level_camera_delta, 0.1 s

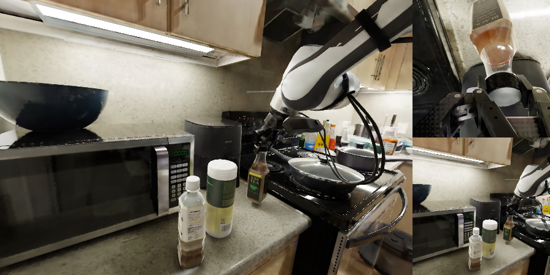R 212 164 585, -17 91 38, -91 1 -42, 41. Camera 386, 1 21 98, 100 -5 0

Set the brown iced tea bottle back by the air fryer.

R501500499500500500460
